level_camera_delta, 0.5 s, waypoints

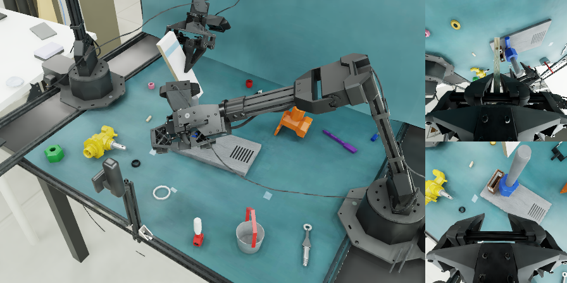R -74 708 747, -6 81 58, 99 -2 12, 64. L -78 606 943, -19 86 -47, 74 -19 -65, 16. Camera 796, 0 69 73, 100 0 0

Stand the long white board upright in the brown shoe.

R500490501501500502501 L500481466493486518484
